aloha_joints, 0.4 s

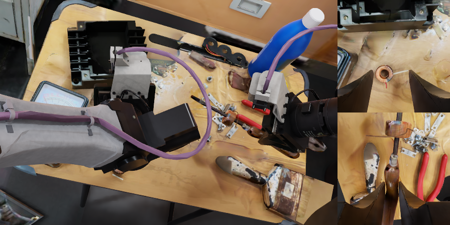R joints -22 95 72 -74 -29 -107, 271 -283 108, 8 50 -86, 99 -14 1, 19. L joints -58 102 57 -25 -47 -66, 271 -13 50, 75 19 -64, 27 -96 3, 51. Camera -1 2 698, 41 -15 -90, 17 -96 24
[-1.014, 1.775, 0.993, -0.440, -0.825, -1.150, 0.59, -0.389, 1.665, 1.253, -1.296, -0.511, -1.859, 0.22]

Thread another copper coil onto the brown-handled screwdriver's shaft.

[-1.006, 1.821, 0.945, -0.379, -0.820, -1.132, 0.59, -0.389, 1.665, 1.253, -1.296, -0.511, -1.859, 0.00]
